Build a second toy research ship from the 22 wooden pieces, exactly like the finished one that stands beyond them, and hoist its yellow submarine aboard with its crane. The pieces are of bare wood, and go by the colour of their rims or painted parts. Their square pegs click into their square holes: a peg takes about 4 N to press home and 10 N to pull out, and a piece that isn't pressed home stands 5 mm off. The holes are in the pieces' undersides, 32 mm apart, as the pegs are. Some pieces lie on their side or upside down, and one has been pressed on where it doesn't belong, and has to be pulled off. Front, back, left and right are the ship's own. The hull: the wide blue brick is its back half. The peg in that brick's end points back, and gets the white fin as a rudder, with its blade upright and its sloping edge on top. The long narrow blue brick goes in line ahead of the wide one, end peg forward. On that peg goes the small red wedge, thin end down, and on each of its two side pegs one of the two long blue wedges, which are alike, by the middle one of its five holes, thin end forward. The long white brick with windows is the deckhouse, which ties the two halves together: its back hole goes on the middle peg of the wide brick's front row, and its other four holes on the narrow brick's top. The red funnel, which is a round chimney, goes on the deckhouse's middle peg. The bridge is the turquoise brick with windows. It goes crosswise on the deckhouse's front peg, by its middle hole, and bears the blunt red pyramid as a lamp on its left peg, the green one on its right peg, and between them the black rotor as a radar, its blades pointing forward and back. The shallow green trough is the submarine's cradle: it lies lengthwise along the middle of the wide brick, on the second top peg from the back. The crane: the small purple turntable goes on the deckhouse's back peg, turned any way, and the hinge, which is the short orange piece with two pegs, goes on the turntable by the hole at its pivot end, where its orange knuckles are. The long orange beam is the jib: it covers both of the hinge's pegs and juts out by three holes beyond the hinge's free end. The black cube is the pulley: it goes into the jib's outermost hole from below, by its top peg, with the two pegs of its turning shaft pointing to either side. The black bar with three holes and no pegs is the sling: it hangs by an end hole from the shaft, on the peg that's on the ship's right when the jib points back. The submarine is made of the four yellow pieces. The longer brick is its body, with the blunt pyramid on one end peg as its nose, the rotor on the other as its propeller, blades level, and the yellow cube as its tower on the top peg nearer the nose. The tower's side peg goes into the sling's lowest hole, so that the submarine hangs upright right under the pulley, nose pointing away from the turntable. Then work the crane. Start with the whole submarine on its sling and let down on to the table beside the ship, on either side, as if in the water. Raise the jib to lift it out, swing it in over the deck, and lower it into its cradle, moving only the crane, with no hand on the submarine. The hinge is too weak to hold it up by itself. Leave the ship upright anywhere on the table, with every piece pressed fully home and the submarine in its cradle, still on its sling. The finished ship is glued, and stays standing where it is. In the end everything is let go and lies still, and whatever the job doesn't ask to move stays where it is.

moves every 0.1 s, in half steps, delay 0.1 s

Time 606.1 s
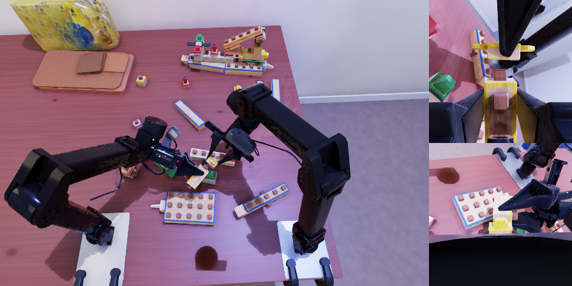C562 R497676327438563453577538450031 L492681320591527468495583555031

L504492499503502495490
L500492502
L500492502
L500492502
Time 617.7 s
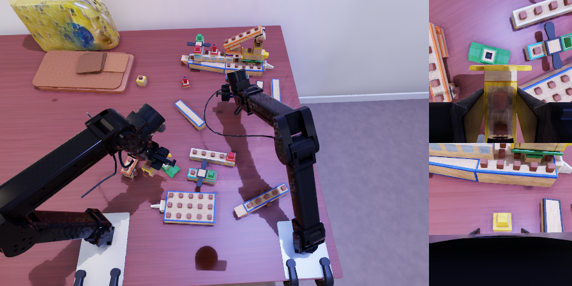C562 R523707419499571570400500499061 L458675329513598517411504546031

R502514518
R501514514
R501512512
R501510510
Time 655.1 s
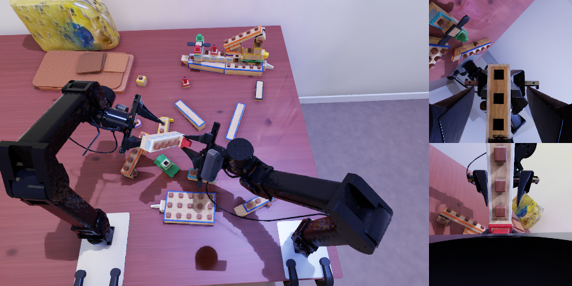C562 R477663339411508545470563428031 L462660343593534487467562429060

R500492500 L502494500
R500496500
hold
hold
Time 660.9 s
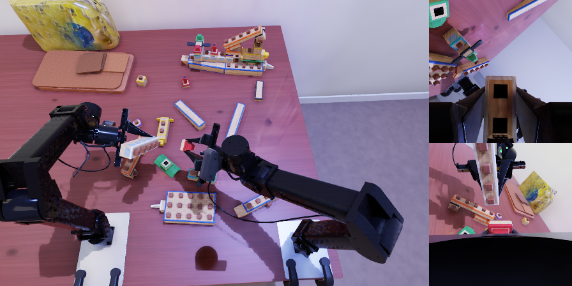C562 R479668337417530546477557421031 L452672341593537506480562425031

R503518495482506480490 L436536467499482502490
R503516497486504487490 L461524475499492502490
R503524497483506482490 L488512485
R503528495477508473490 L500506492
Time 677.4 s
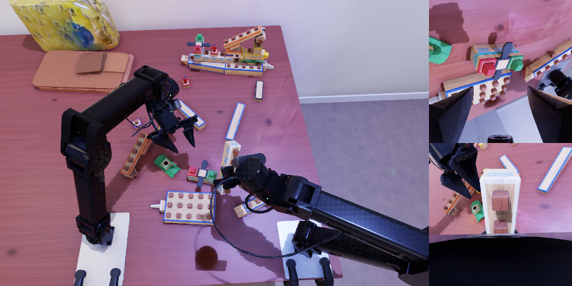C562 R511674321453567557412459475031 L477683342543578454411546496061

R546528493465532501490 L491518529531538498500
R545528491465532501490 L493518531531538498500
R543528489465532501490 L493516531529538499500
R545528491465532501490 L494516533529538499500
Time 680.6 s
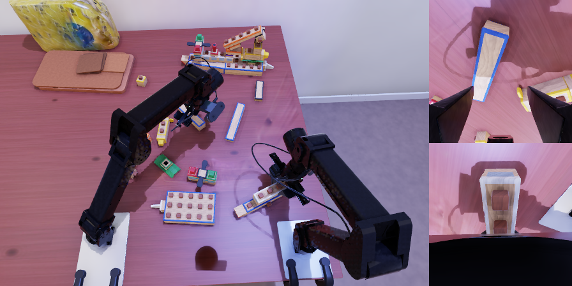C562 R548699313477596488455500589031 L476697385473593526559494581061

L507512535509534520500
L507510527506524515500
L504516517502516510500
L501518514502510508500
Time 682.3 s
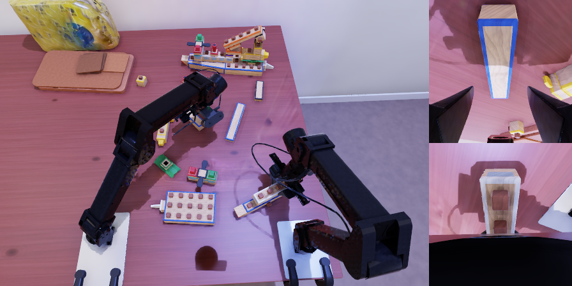C562 R548699313477596488455501589031 L475702392467587538576500565061

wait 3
R500502500 L494520508
R500504500 L487536516
R498506500 L482546519
R499508502 L482546517
R499510502 L489536513
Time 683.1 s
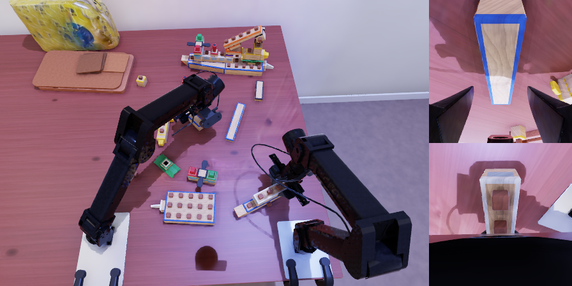C562 R548700313477596487455501589031 L473708395467587538576500566061

R499508502 L492528510
R500508502 L495518503
R501508504 L496512499
R502512501 L497508497
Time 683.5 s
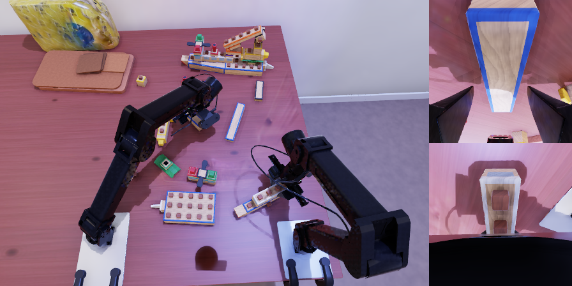C562 R548702313477596487455501589031 L472711397468586538576499565061

R502516500 L497506497
R506522499500498498490 L497508497496500501460
R509528496499496494490 L498506499498500500460
R513532495498496492490 L498502500498498500460
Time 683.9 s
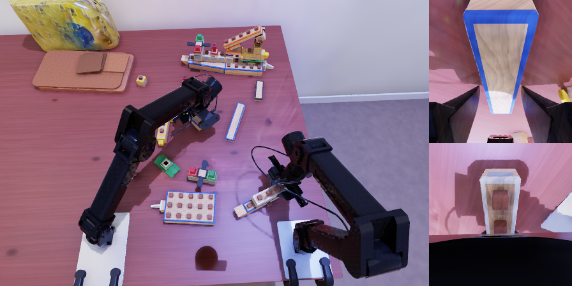C562 R548703313476596488455500589031 L472712397467587538576500565031

R516534496498498490490 L500500500500500500470
R516530496498498490490 L500500500500500498470
R516524496498498490490 L500500500500500500470
R512518499500498492490
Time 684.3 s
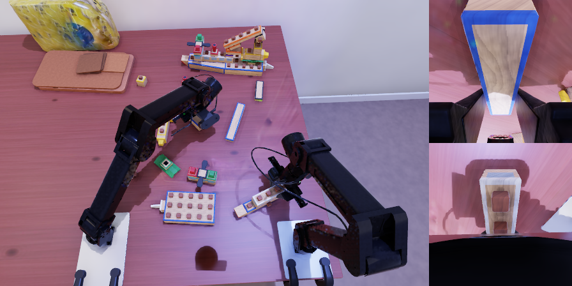C562 R548704313476596487455500589031 L472712397467587538576500565031

R510512499500498494490
R508508500
R506506500501498496490
R504502501
R502496501502498500490
R500496502
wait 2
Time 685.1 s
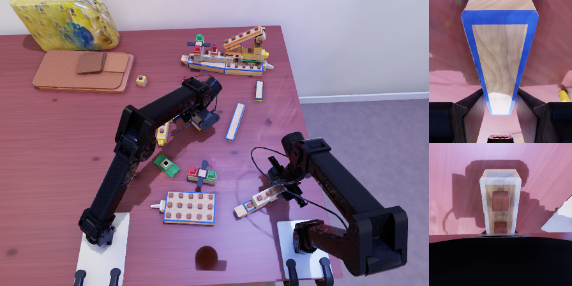C562 R548704313476596487455501589031 L472712397467587538576500565031

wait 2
R500472500 L500472500500498498490
R500446500 L500446500
R499442502509486502490 L504442493505488488490
R497456503515472502490 L508452483509476477490
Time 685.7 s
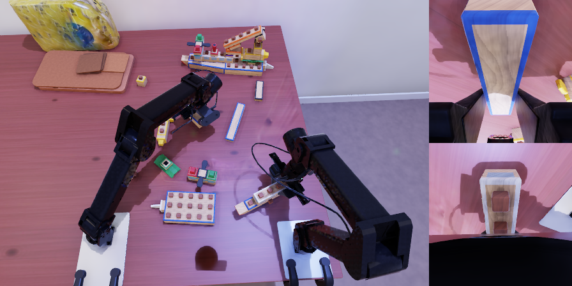C562 R548698314477597489453498588031 L472707397468587537575499566031

R495462512519466503490 L518462475511472468490
R493464520521464503490 L527468466512470466490
R492466525524464504490 L534472463512472464490
R490466525524464504490 L538470464511472462490
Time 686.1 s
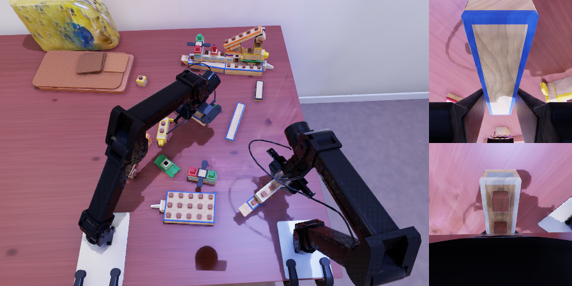C562 R547690317476597497434486574031 L475700390478590537559482579031

R488464526524464504490 L537470466509470463490
R488464528524464504490 L536468464509470463490
R488464528524464504490 L536470462507470461490
R488464528524462504490 L536468464505470462490
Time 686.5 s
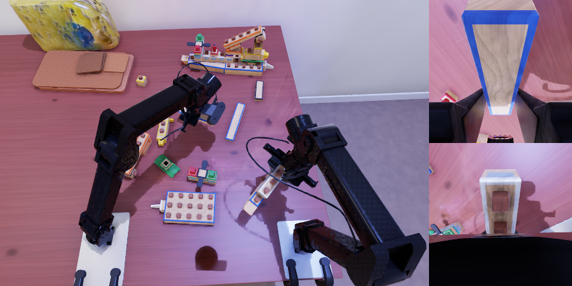C562 R546683321474597506420476555031 L481696383491592537539469587031

R487462528524462506490 L537468466504470460490
R485462529524462506490 L536468462502470460490
R485462531525462508490 L538468462500472461490
R485464531525464508490 L540466463498472461490
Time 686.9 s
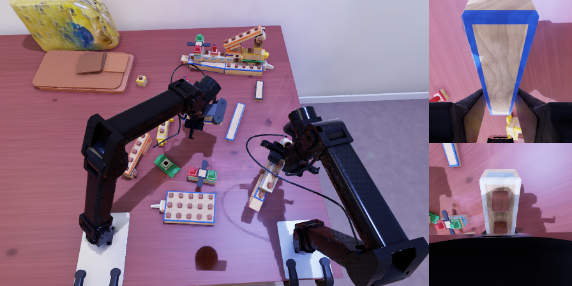C562 R544676326470595513411468531031 L486692375504593537516463591031

R483462531527464508490 L540466463496470460490
R483460531527462508490 L538466462496470460490
R484460533527462508490 L538466462494472460490
R483460531527462508490 L540464461492472461490
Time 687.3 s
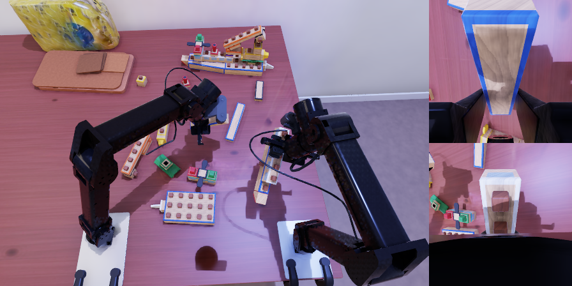C562 R543670330465592518407463506031 L492687367517592535491466594031

R481460532527462508490 L540464461490472459490
R481458532529462507490 L540464461490472459490
R481458532527462510490 L540464461488474460490
R481458532527462510490 L542462461486474462490
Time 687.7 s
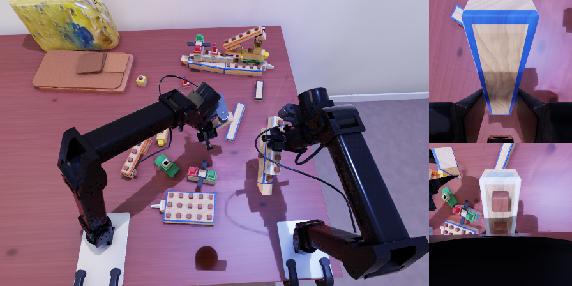C562 R541663335458588523410462479031 L498682359531590532469478593031

R481458530527460510490 L539460459482476463490
R480456528527460510490 L539460459482476463490
R484470518518474508490 L539460459480476464490
R488484509512488505490 L541460459478476462490
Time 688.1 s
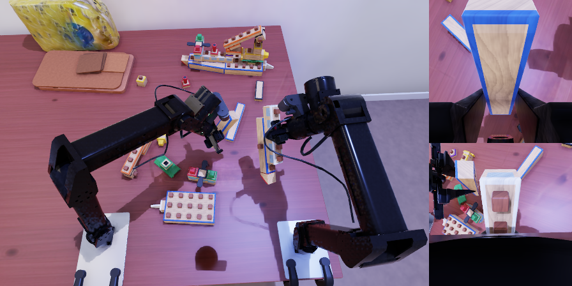C562 R539657340451584525417464456031 L504677351544586526453497588031

R491492506505494505490 L539460459477478465490
R491492506505496505490 L539460459477478465490
R491492506503498505490 L539460457475480465490
R491492506504498507490 L539458457473480468490
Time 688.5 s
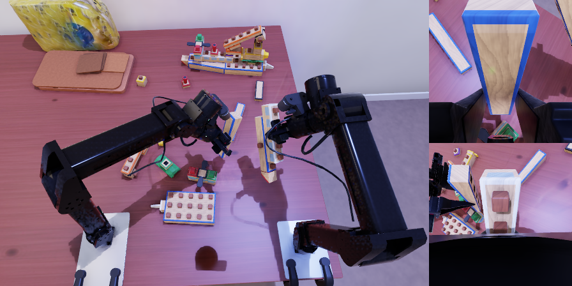C562 R539657340451584524418465455031 L511673342556581519443522579031

R493492506503498505490 L539456457471482468490
R497494505 L539456457469482469490
R499498502 L539456457468484471490
L537458460471486474490
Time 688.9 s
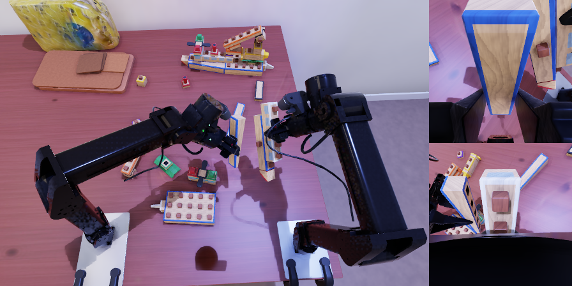C562 R538656340449582525419464454031 L517667334567574509440546565031

L526466473481490480490
L524470481483490482490
L525472483481490482490
L527472483481492482490
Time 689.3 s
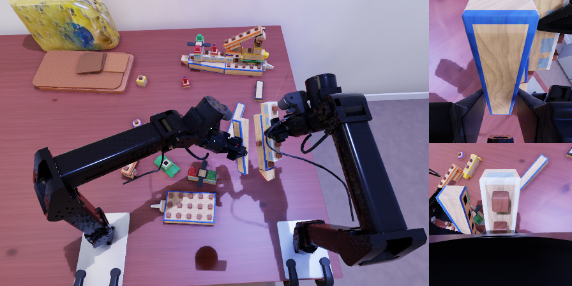C562 R538656340449582525419464454031 L521664329572569503440560553031

L518478489490494486490
L516486500498496490490
L516490506500498494490
L521490509502498493490
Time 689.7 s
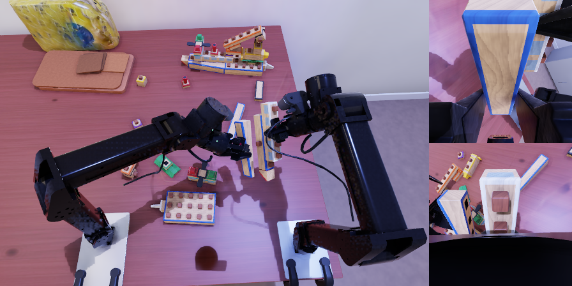C562 R538656340449582525419464454031 L523664328574567500441566547031

L521488511502498493490
L521486511504498493490
L519486512504498493490
L514486507504498493490
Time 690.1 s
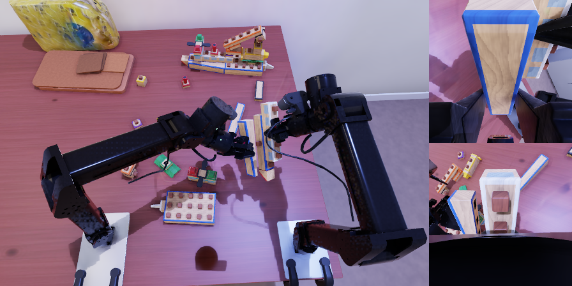C562 R538656340449582525419463454031 L526665329575567500441566546031

L510484506504500493490
L509484504504500493490
L507484504505500495490
L507484504505500495490
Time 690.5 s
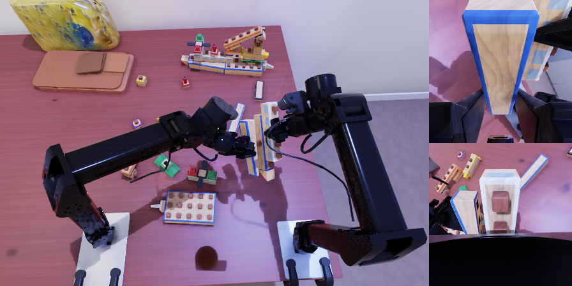C562 R538656340449582525419463454031 L526665329575566500441567546031

L507484504505500495490
L505488505505500495490
L503490503
L500494502
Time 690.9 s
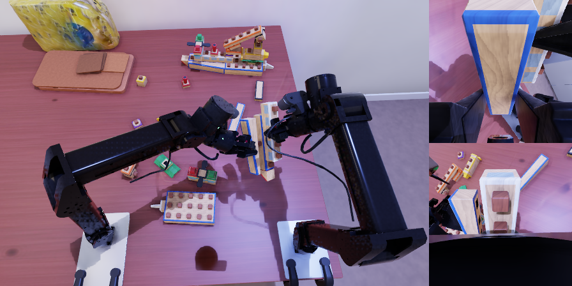C562 R538656340449582525419463454031 L527663329576565501443567547031

hold
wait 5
L502502500
L502504501500498498490
L505504503
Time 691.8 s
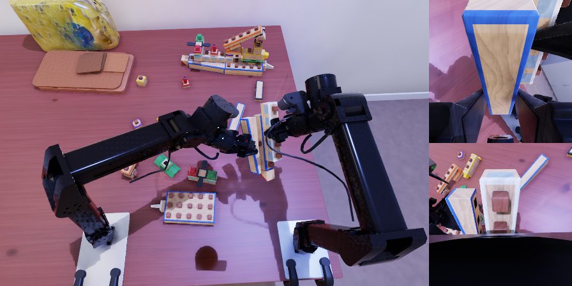C562 R538656340449582525419463454031 L527663330577564502443567548031

L507504502
L507504504
L509506504
L510506506
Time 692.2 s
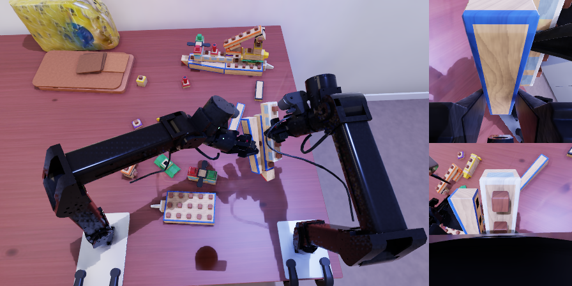C562 R538656340449582525419463454031 L528664330577563502443567547031

L510504506
R498498499 L512506507
R497498497500498502490 L513506509500498502490
R492494494500498506490 L515508511
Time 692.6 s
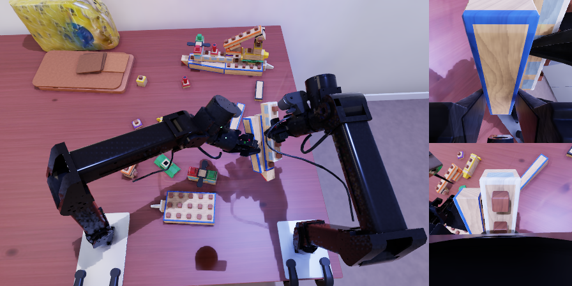C562 R537656340448582525419463454031 L530664331577563502443567548031

R485492489498496509490 L513508511502496500490
R480488485497496511490 L514508513
R475486482495494514490 L514508515
R475486482494494516490 L512508514
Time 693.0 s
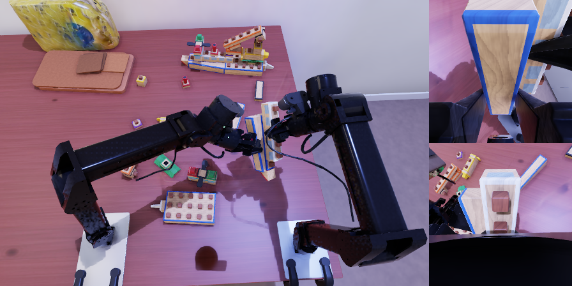C562 R538656340449582526419465454031 L531665332577563503443567548031

R475486482494494516490 L507506511
R480488486495496514490 L504504507
R485490489496496509490 L501502504
R488494493498498507490 L499502502500498502490
R490494494498498507490 L499502502
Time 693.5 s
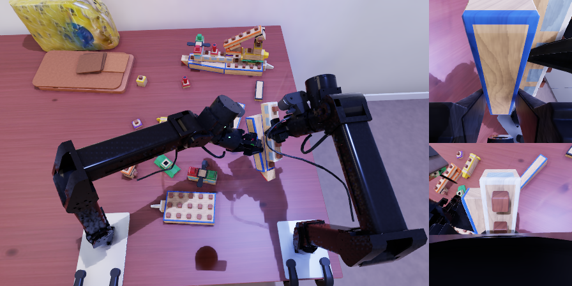C562 R538656340449582526419464454031 L532665332577563503443567547031

R495496497499500504490 L496500499
R500498500 L495500497499498502490
R500498502500500502490 L495500497
hold
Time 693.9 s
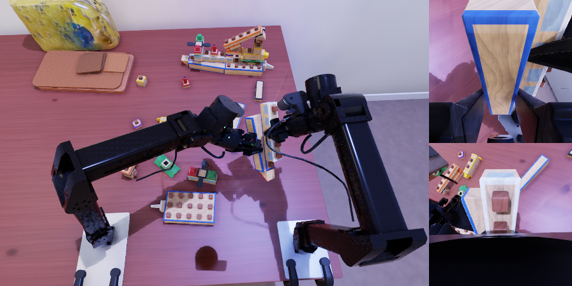C562 R538656340448582525420464453031 L531665332577564503443567547031

hold
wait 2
L500502498498500500519
L500502498498500500519
L500502498498500500516
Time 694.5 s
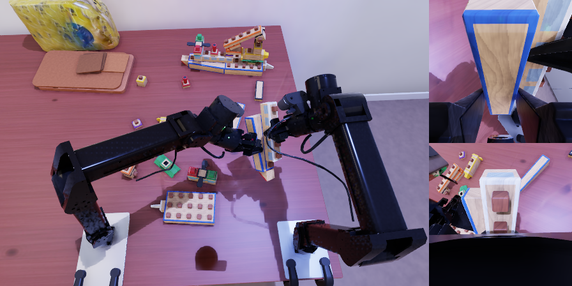C562 R538656340448582525420463453031 L531664332577564503443567547047

hold
hold
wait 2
L479484499
L459466500502502500500
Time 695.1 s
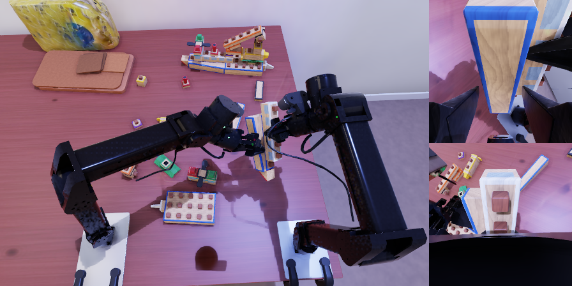C562 R538656340448582525419463453031 L530664331577564502442567546049

L439458505511496503500
L432466509518490508500
L454486507514492507500
L464522521517490508500
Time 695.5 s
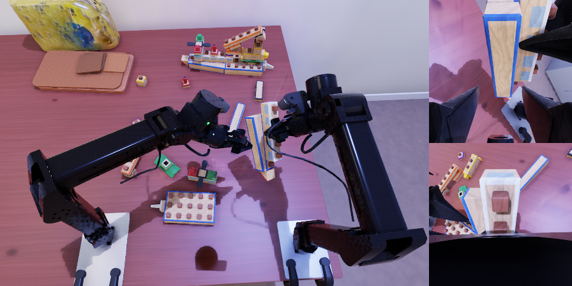C562 R538656340448582525419464453031 L519657332575565510439563549049

L464552530521486511500
L468548535524484513500
L473540540527484510512
L473546542527484508512
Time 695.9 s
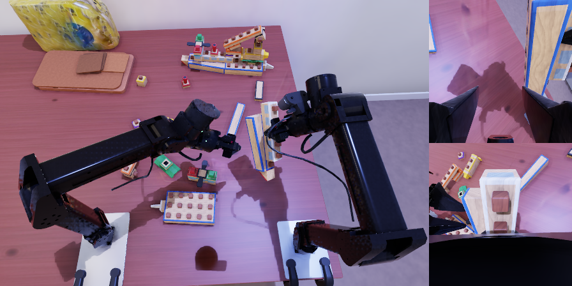C562 R538656340448582525419464453031 L513667336568569523430552550055

L475550539525484508507
L483546546527484510500
L489544552531482509500
L493542547527484510500
